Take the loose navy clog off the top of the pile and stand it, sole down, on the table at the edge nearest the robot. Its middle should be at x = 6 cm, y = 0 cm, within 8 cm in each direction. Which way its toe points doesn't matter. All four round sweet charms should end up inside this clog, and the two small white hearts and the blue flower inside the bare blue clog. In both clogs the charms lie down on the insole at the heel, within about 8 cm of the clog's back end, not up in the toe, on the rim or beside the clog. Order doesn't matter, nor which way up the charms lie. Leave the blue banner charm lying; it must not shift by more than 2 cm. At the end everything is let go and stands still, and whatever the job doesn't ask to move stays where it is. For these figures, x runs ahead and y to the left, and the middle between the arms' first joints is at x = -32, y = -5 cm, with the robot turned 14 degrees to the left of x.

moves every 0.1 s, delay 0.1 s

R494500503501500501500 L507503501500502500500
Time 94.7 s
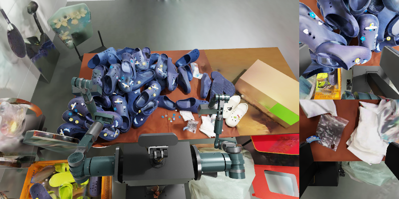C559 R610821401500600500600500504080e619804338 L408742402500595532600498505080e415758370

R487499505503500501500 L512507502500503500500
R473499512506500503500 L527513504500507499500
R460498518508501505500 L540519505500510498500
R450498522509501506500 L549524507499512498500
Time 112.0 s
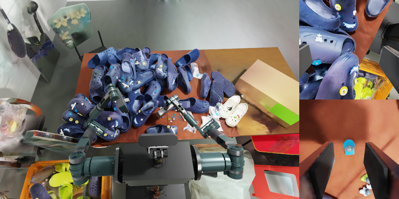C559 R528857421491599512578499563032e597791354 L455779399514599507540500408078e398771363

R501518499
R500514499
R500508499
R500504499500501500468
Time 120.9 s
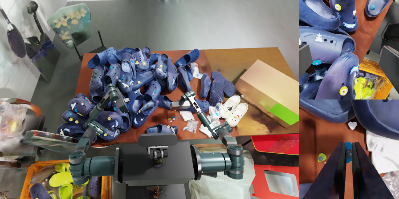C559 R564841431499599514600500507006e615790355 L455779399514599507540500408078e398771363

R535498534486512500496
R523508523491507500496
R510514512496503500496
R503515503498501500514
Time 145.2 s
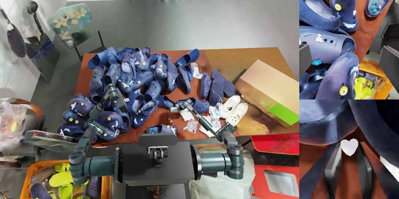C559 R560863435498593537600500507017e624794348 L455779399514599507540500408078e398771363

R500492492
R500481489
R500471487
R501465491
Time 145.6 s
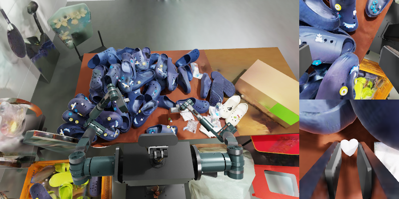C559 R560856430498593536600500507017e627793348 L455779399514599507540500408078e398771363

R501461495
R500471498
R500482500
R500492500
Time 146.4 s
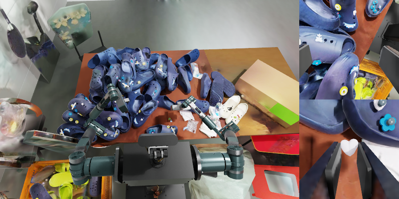C559 R561843429498593537600499506017e629791350 L455779399514599507540500408078e398771363

hold
R502496503498500500500
R504492506497499500500
R512493518491498499500
R520496528484497499500
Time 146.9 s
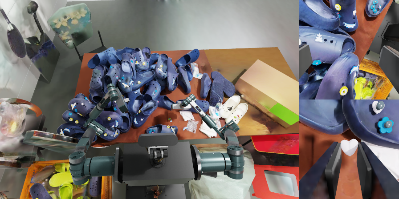C559 R564842431499596529600499509017e625787355 L455779399514599507540500408078e398771363

R523496536482496499500
R524499538480496498500
R515504527486497499500
R505508515493499500500
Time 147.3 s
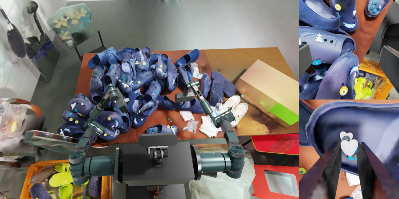C559 R573841446500600504599499515017e616774368 L455779399514599507540500408078e398771363

R502511505497500500514
R500509500499500500507
R500505499
R499501500
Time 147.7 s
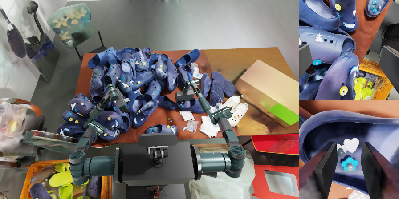C559 R573846447501600500599499515024e611770371 L455779399514599507540500408078e398771363

hold
hold
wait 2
R500495500
R500489500
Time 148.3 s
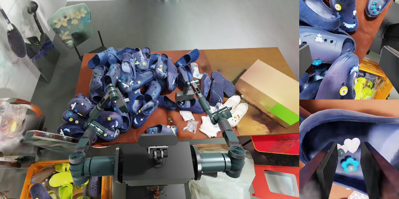C559 R573846446501600499599499515024e611770371 L455779399514599507540500408078e398771363

R500476500
R500464500
R498454495501500500520
R495449488501500500520
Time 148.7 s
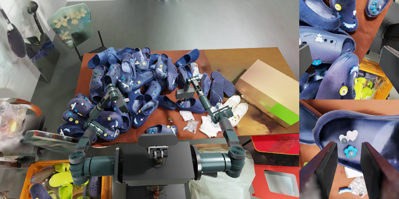C559 R572831445501600499599499515039e613768372 L455779399514599507540500408078e398771363

R494457484501500500532
R493465482500500500527
R495477488500500500516
R497486493501500500509e499504498
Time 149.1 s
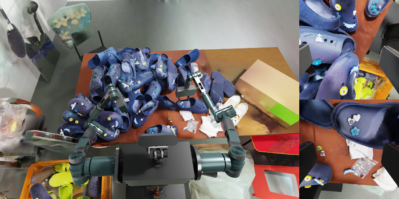C559 R570815438501600500599499516078e616767372 L455779399514599507540500408078e398771363

R499494497e498504498
hold
hold
hold
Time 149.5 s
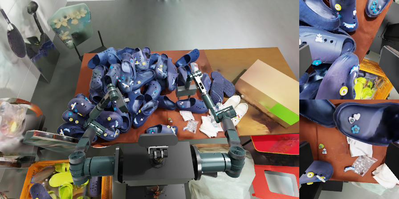C559 R570813438501600501599499515080e616767372 L455779399514599507540500408078e398771363

hold
hold
hold
hold
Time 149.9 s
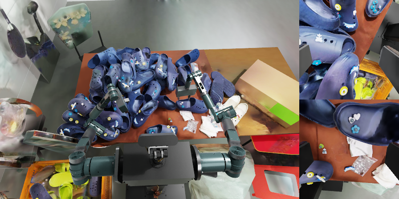C559 R570813438501600501599499515080e616767372 L455779399514599507540500408078e398771363

hold
hold
hold
hold
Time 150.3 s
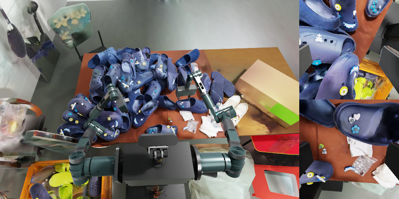C559 R570813438501600501599499515080e616767372 L455779399514599507540500408078e398771363

hold
hold
hold
hold
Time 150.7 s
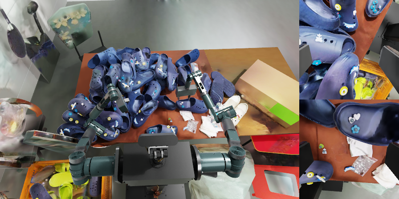C559 R570813438501600501599499515080e616767372 L455779399514599507540500408078e398771363

done
